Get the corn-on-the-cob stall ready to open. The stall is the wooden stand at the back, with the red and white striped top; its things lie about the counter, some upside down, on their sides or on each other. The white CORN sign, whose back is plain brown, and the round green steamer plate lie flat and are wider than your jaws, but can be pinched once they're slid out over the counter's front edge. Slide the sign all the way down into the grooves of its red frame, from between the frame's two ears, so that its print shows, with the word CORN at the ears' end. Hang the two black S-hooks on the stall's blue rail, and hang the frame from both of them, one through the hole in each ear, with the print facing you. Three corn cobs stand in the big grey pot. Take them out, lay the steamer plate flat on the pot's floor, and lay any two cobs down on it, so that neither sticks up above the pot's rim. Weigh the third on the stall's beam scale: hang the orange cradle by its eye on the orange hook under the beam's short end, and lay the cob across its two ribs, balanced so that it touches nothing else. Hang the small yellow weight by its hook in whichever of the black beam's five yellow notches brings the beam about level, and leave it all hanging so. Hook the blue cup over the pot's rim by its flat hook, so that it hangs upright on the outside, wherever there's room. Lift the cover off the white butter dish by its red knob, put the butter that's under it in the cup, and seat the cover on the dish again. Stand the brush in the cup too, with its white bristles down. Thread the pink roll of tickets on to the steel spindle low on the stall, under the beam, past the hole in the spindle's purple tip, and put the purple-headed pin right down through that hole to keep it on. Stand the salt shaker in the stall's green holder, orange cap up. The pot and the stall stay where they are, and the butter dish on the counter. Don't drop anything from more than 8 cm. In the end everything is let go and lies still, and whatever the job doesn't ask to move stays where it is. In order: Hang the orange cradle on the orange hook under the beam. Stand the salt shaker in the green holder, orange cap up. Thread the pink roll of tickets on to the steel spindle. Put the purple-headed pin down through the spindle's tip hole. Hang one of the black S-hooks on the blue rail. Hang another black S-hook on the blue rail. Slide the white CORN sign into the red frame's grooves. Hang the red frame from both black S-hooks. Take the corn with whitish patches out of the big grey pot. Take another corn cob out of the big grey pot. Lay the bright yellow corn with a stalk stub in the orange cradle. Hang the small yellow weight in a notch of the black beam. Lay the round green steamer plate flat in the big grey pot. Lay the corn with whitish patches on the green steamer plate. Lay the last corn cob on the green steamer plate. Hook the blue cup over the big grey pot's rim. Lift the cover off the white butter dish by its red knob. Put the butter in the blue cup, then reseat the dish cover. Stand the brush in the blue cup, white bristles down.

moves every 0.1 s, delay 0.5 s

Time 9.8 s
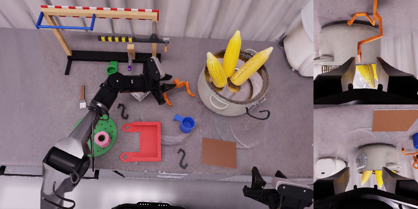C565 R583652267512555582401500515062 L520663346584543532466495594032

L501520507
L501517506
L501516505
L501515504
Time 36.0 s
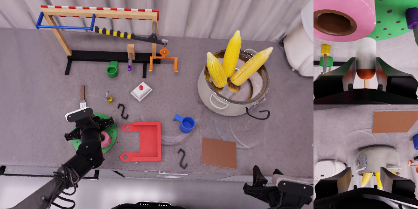C565 R583654268511557581401499514054 L442678319468563570408496462030

L509474558503512496490
L513471558507514496490
L518468559510516495490
L524466560513518495490
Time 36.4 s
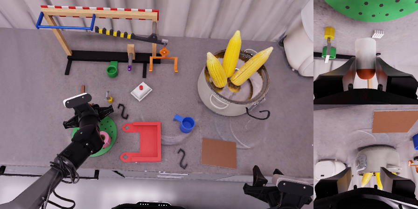C565 R583654268511557581401499514054 L442670330470566569407497463030

L528463562516520495490
L533462561519521496490
L537459561521522497490
L536456557523520497490
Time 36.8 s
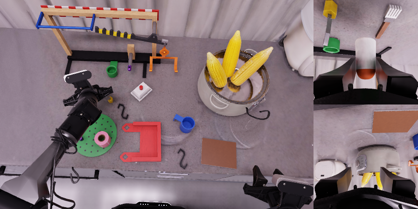C565 R583654268511557581401499514054 L443667347476569569405497470030

L534452552525519497490
L529449543524516496490
L525446536524514496490
L519446524522509495490
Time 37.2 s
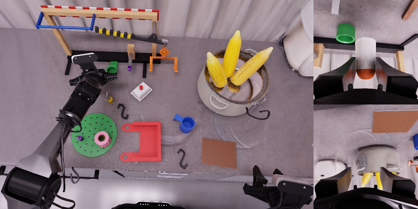C565 R583654268511557581401499514054 L449667364489566574401499487030

L513445516520506494490
L511444510519505493490
L511443509519504493490
L511443509518504493490
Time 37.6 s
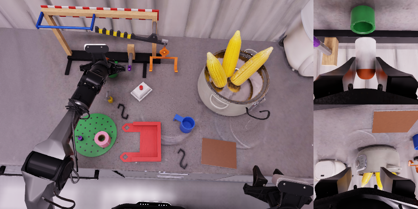C565 R583654268511557581401499514054 L457668376500561579400498501030

L511443508518504493490
L510447507517504494490
L509457507515503495490
L507470506511503497490
